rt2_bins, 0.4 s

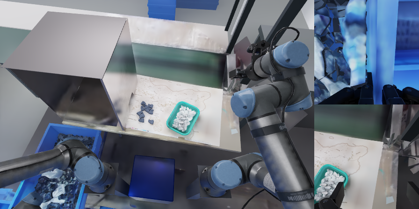R 375 -371 433, 48 -2 -88, -1 -100 1, 87. L -226 653 -146, 0 -1 -100, -100 9 -1, 10. Camera -147 -7 1035, 52 2 -85, 3 -100 0

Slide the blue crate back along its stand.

0 128 128 128 128 128 128 0 140 127 129 128 128 128 255
